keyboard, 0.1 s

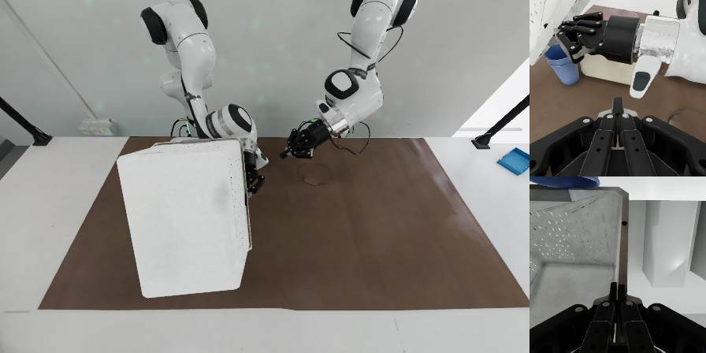R -55 555 312, 4 3 -100, 100 0 4, 5. L 69 547 485, -81 52 -28, -33 -1 94, 1. Camera 790, 1 81 59, 100 -1 0

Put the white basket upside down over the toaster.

R> w1 x5 L> x1
